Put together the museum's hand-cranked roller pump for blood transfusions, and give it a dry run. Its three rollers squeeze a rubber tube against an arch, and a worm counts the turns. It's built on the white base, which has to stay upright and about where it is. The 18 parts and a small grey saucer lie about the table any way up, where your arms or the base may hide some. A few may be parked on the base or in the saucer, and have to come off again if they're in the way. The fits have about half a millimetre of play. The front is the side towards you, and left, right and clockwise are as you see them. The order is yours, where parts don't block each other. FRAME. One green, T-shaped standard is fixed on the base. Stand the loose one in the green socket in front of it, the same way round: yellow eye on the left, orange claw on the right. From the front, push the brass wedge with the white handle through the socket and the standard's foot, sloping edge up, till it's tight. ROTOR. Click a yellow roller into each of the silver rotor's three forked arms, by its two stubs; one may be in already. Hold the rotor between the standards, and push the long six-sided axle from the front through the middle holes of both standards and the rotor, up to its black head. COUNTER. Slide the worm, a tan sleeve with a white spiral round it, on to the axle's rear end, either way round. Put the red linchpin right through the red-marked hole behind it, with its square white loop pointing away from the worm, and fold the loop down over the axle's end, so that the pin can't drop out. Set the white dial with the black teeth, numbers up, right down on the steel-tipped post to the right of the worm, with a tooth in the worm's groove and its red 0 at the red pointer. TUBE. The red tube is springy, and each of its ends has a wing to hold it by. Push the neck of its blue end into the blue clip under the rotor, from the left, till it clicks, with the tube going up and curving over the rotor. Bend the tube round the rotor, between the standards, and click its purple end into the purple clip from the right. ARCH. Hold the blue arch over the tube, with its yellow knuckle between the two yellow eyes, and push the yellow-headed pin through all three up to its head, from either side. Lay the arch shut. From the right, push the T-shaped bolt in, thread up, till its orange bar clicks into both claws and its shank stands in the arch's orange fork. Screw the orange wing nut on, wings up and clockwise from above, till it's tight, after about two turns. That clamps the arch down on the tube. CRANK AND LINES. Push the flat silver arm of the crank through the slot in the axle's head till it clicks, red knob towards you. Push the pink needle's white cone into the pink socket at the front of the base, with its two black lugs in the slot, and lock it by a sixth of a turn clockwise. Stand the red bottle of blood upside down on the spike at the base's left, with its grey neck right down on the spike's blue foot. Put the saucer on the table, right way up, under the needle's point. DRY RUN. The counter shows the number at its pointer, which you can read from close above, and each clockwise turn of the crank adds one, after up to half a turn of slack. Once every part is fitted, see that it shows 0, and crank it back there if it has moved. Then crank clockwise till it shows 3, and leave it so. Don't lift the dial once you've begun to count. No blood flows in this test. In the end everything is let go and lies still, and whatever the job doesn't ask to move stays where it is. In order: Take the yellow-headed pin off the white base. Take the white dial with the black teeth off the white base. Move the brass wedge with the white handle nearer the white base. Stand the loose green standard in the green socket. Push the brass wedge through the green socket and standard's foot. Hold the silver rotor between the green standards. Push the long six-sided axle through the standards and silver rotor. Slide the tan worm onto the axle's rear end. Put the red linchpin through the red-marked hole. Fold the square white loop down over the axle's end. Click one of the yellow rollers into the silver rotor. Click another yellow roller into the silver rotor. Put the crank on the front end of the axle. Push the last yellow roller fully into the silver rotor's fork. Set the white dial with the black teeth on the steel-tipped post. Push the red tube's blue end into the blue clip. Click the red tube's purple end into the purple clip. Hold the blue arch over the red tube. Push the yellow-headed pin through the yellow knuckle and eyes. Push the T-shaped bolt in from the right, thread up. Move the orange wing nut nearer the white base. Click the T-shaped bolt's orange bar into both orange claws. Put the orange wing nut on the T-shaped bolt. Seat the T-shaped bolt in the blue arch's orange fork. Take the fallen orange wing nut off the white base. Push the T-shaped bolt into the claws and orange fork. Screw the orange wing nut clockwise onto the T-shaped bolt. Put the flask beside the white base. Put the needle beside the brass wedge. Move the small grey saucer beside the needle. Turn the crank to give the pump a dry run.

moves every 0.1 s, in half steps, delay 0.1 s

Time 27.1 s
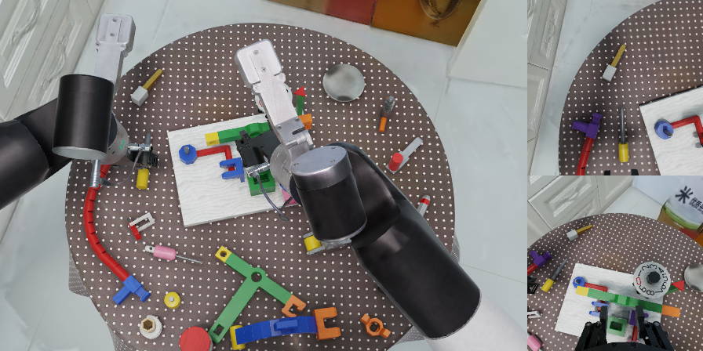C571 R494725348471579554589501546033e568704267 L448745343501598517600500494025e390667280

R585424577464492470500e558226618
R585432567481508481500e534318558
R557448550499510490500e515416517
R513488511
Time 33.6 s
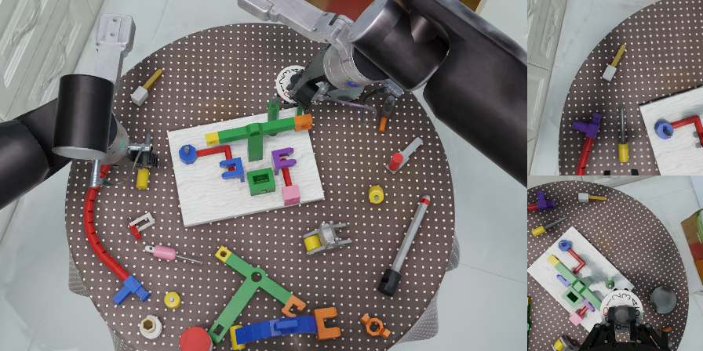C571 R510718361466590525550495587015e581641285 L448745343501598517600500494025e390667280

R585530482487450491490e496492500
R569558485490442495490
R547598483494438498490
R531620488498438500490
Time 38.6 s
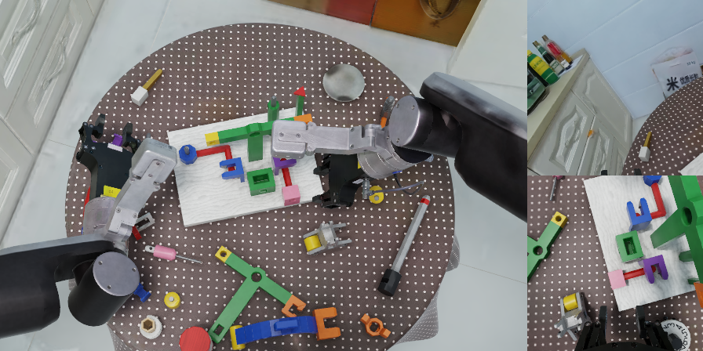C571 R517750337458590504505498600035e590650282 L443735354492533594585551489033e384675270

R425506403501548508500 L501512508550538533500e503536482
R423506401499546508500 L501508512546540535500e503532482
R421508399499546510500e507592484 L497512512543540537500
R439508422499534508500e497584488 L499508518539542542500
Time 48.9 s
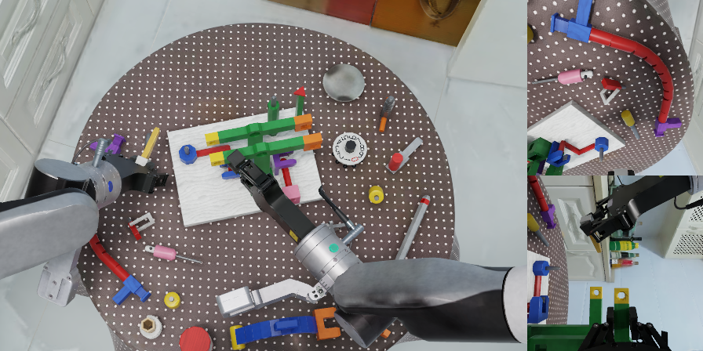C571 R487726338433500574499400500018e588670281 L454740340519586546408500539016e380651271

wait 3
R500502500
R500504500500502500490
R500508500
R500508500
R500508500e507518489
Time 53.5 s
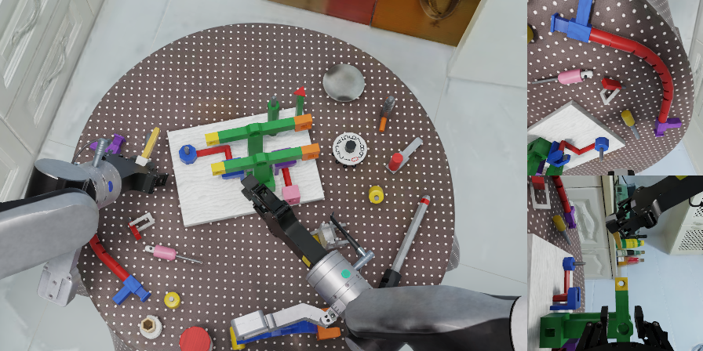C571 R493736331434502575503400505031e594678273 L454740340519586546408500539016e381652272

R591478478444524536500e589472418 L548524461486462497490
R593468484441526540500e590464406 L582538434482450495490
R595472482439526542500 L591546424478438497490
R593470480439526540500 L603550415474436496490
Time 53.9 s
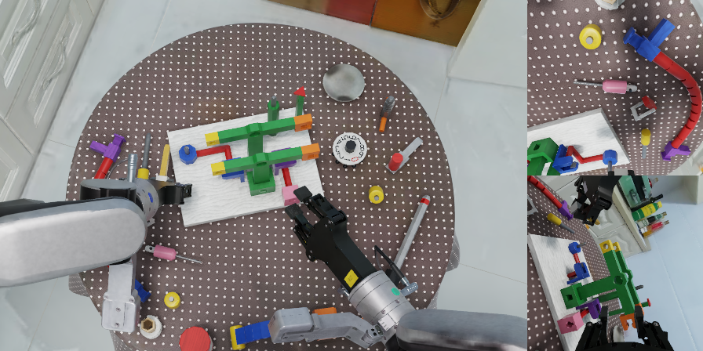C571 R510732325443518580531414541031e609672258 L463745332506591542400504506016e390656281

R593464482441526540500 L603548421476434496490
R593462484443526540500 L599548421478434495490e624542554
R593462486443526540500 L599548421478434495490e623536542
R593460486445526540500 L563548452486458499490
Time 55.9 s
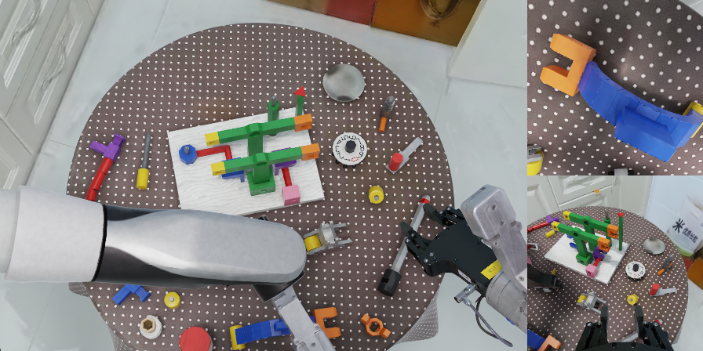C571 R545721316448554566579500561031e623654213 L489765311490598518419502442016e425667297

L500500500500500500490
L500498500
hold
L500500498500500500515
L498500498500500500515
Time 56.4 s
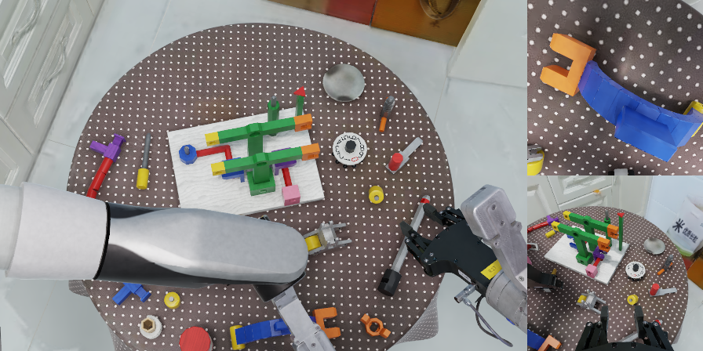C571 R545721316448554566579500561031e623654213 L489765311490598518418502442016e426666297

L498500498500500500513
hold
hold
hold
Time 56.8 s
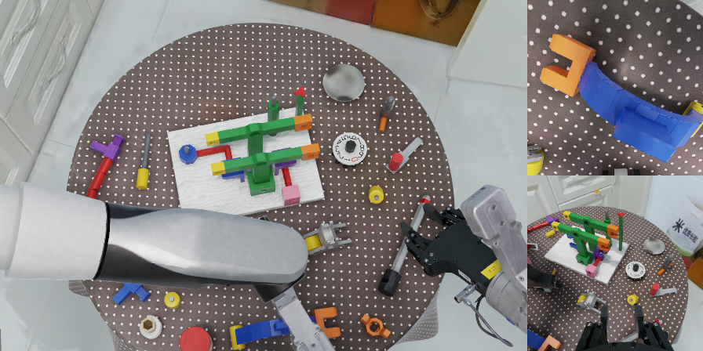C571 R545721316448554566579500561031e623654213 L489765311490598518418502442030e426665297

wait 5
L502484498
L504466494
L508444493
L509434491e511430509
L510446495498498498500e517430509
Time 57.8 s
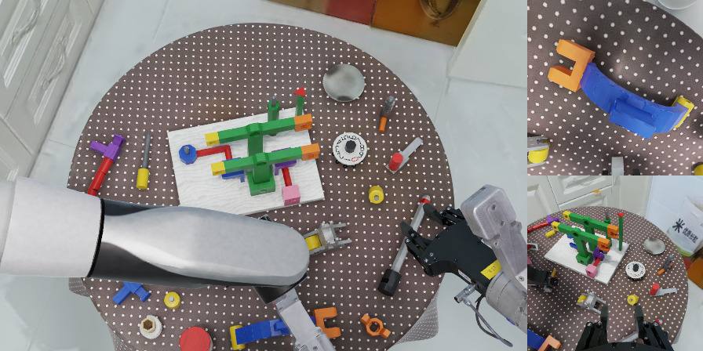C571 R545721316448554566579500561031e623654213 L490758309489598517419501442030e425661298

L508460505498496500500
L504480502
L504492502
hold
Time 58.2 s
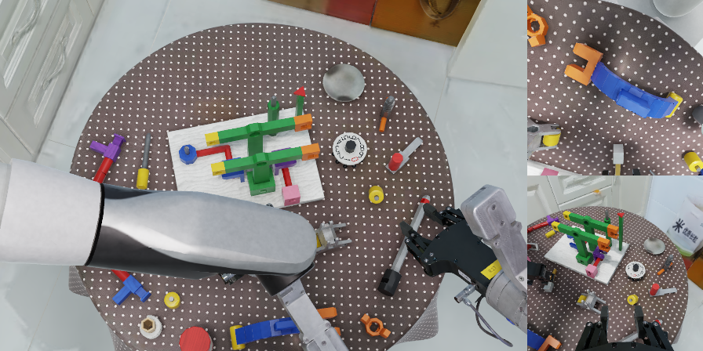C571 R545721316448554566579500561031e623654213 L491751309489598515420501440030e427653299

Le506492502
Le506492502
hold
hold
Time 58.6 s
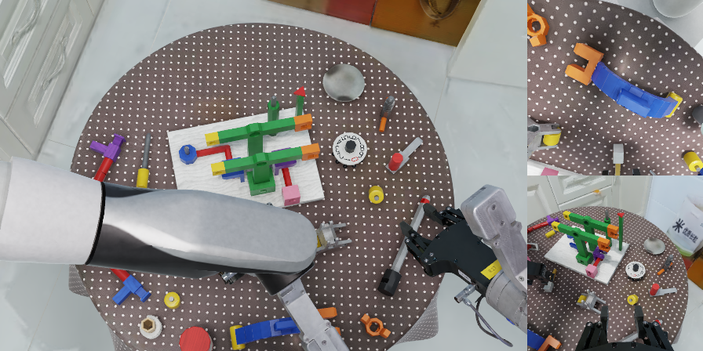C571 R545721316448554566579500561031e623654213 L491751309489598515420501440030e427652299

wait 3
L500522504498504502500
L499540508
L496538504500504502500
L496532502e514500501
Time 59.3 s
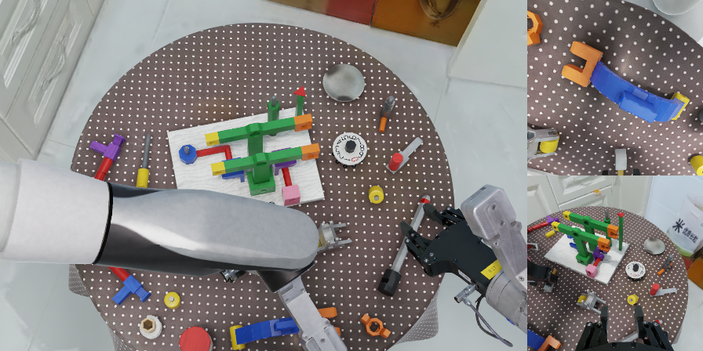C571 R545721316448554566579500561031e623654213 L491755310489598515419500441030e429654299

L496530502e514496501
L494524506
L496516502
L498514500
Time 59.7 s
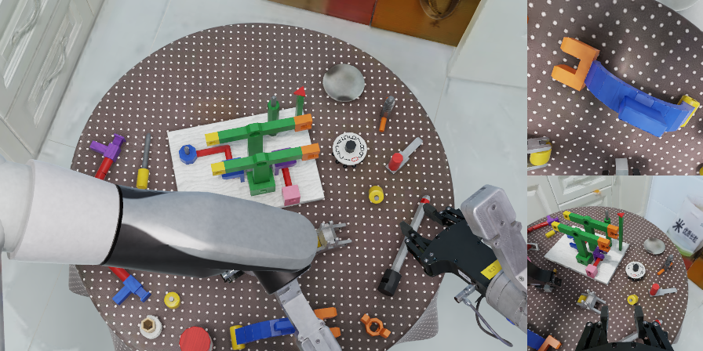C571 R545721316448554566579500561031e623654213 L490761311489598515418500442030e431655299

L500516500
L498516500
L498516500
L498516502
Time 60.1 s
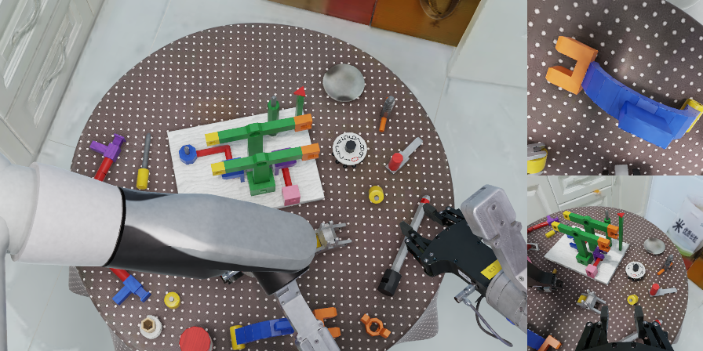C571 R545721316448554566579500561031e623654213 L490764311489598515418500442030e431656299

L498510500
L500504500498502500470
L500502500500502500470
L500502500500500500482
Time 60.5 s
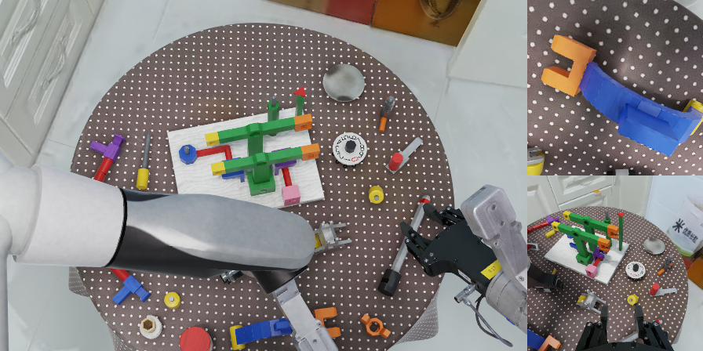C571 R545721316448554566579500561031e623654213 L490765311489598515418499443017e431657299

L500502498500500500485
L500500498500500500485
L500500498500500500485
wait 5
R483520521500490498469 L500482500
R467538542500482498469 L500462500
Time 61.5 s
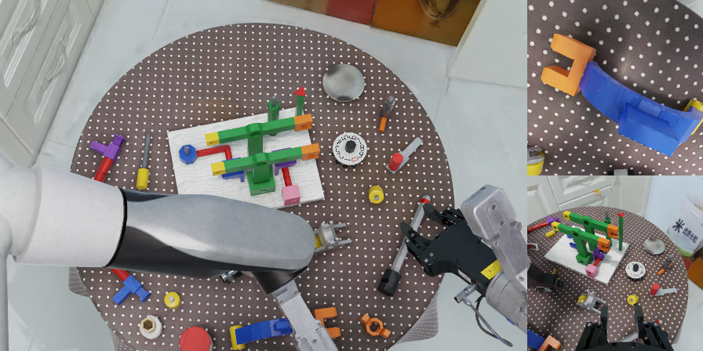C571 R545721317448554566578500562026e622654216 L490765311489598515418499443016e431657299

R448558562498472498480 L507456516502512500490
R439570572498466498500 L514460527506526502490
R435574578500466496500 L541484537508540501490
R433576577498466496500 L569506540508548503490
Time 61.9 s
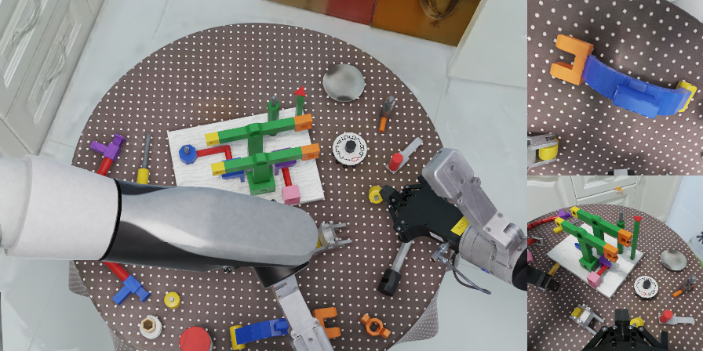C571 R535732330436555554565500576000e620658239 L492758314491598518411500454016e432652299

R433578577498466496500 L547516537508540503490
R435576578498466496500 L516518529506530502490
R435576576498466498500e405562609 L495512516502514502490
R433574579500466498500e386572600 L496502506
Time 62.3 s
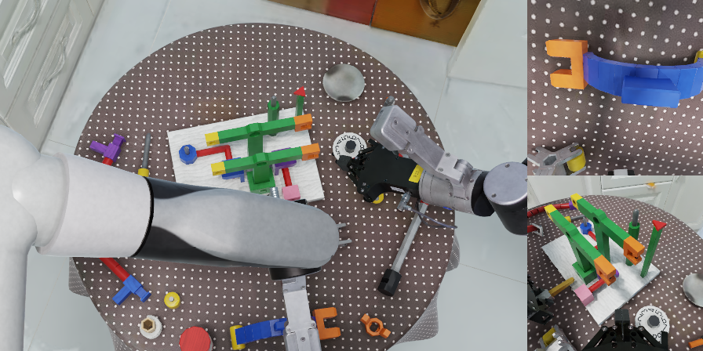C571 R523746346426557536544500590000e607665264 L500760321495597525402500478016e439651300

R440566556498478498500
R444554538500488498500
R461538519
R472526508 Le494510500
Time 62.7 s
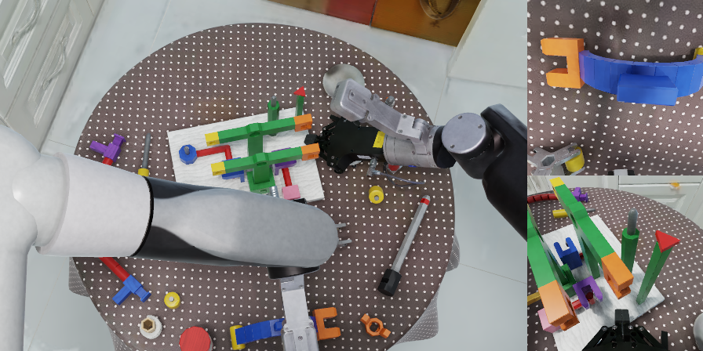C571 R512757357422557526531499595000e590676278 L499761321495597525402500479016e439651300

R486512501 Le494510500
R494506498
hold
hold
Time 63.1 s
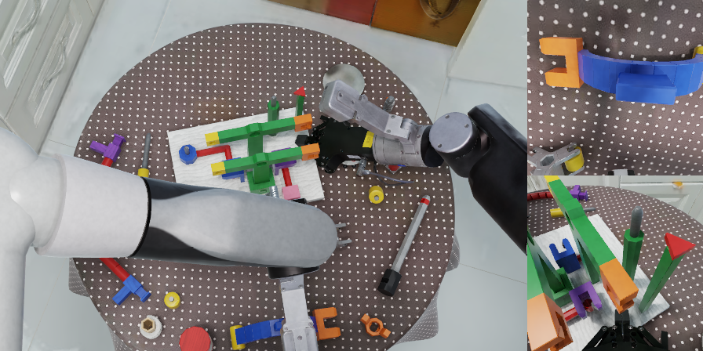C571 R510759357422557525530499595000e586678279 L499761321495597525402500479016e438652300

hold
R498508500
R498514500
R498516498
R498516498
R500512498
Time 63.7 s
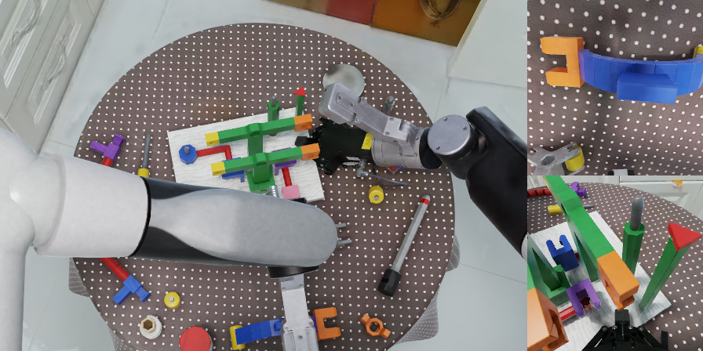C571 R510761358422557526531499595000e585679279 L499761321495597525402500479016e438652300

R500516496
R502522494
R502522494
R503522490
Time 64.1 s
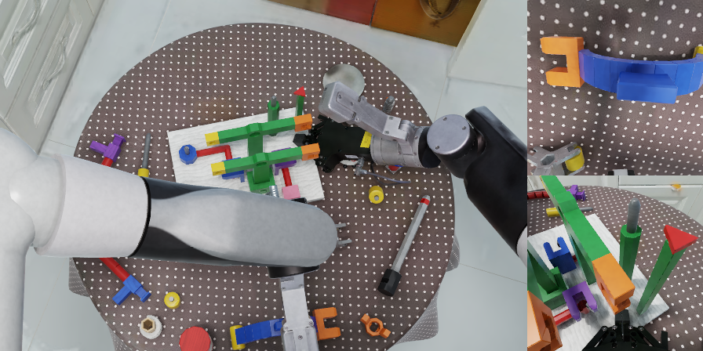C571 R509761359421556526530498595000e584680280 L499761321495597525402500479016e438652300

R505522488
R505522488
R505522488
R505522488
R505522488
R505522488
R505522488
R505522488 L500500502
R505522488 L500500504
R505522488 L500500506
R505522488 L499500508
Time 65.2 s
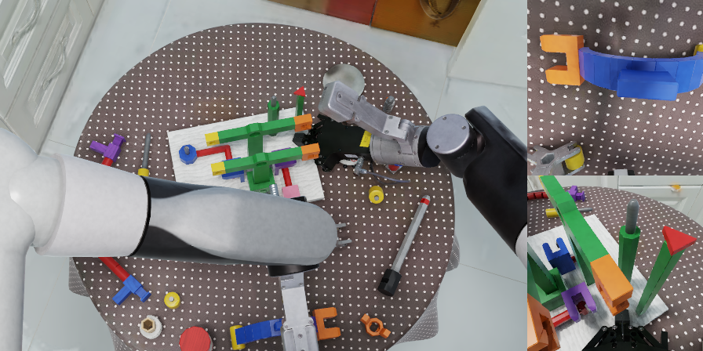C571 R509761359421555526530498595000e584680280 L499761322495597525402500479016e438652300

R505522488 L499500508
R505522488 L499500508
R505522488 L499500508
R505522488 L499500510
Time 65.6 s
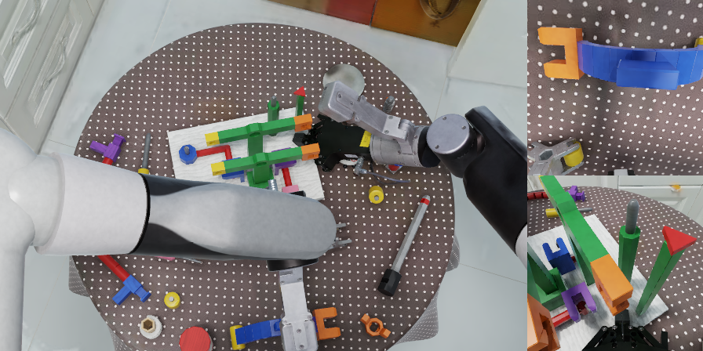C571 R509761359421555526530498595000e584680280 L499761323494597525402500479016e438652300

R505522488 L499500512
R505522488 L499500514
R505522488 L499500512
R505522488 L497500514e492510501
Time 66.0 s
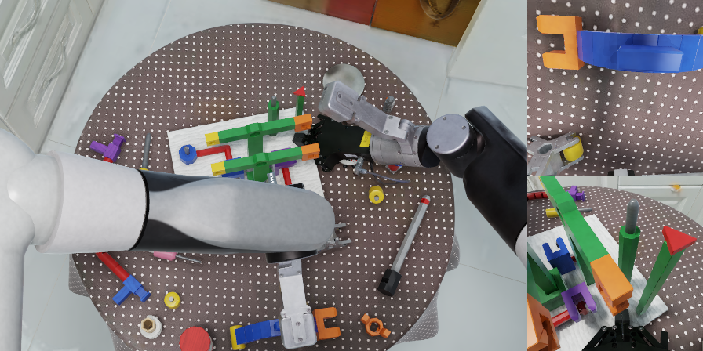C571 R509761359421555526530498595000e584680280 L499760325494597525402500479016e438652300

R505522488 L497502514e492512501
R505522488 L497502512
R505522488 L499500510
R505522488 L497500512
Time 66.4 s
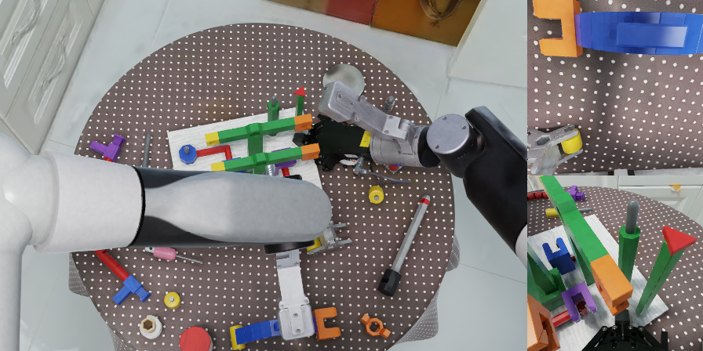C571 R509761359421555526530498595000e584680280 L498761328495597525402500479016e437654300

R505522488 L497500512
R505522488 L497500514
R505522488 L497500514
R505522488 L499500514
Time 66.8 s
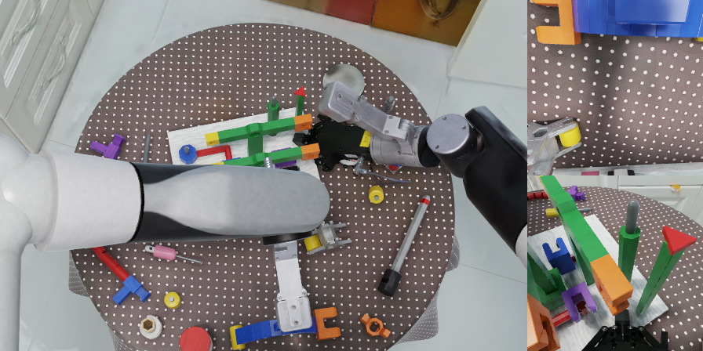C571 R509761359421555526530498595000e584680280 L497760330494597525402500479016e436654300

R505522488 L499502512
R505522488 L497500514
R505522488 L499500510
R505522488 L499500508
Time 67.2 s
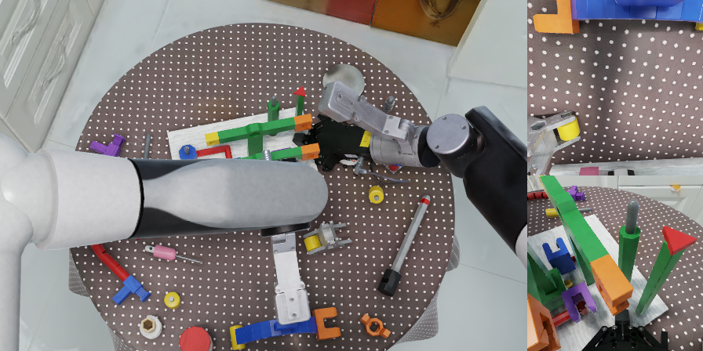C571 R509761359421555526530498595000e584680280 L497760332494597524402499480016e436654300

R505522488 L500500500500500500490
R505522488
R505522488
R505522488
R505522488 L500500500500500500514
R505522488 L500500500500500500511
R505522488 L500500500500500500509
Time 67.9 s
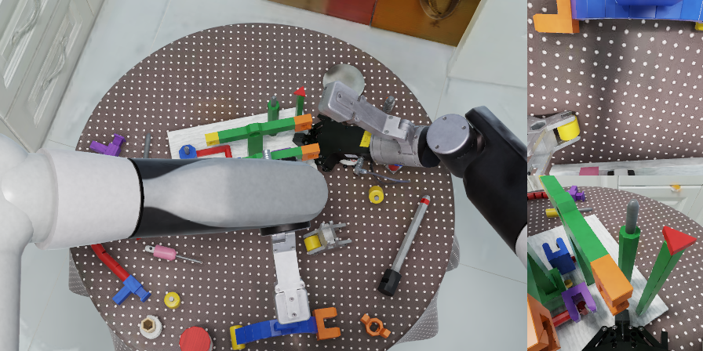C571 R509761359421555526530498595000e584680280 L497760332494597524402499480021e436654300

R505522488
R505522488
R505522488
R505522488
R505522488
R505522488
R505522488
R505522488
R505522488
R505522488
R505522488
R505522488
R505508488
R505496488
R521472485
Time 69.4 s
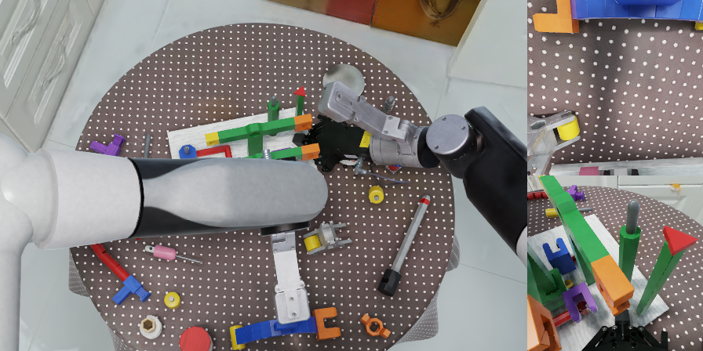C571 R509761358421556526531499595000e585679279 L497760332494597524402499480026e436654300

R537450488
R560432466502516500500
R570426437500528500500
R578424413500534502500
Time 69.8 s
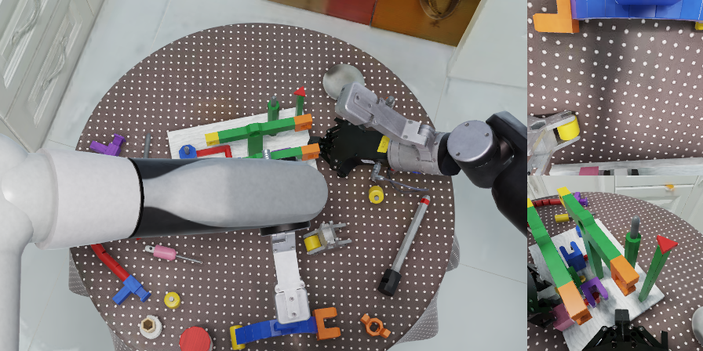C571 R516751352424557531537500593000e598672272 L497760332494597524402499480026e436654300

R574422411502538502500e605456363
R574424407500538502500e587462354 L502478496
R574422407500538502500 L501458490
R574426407500538502500 L507444486498492494500
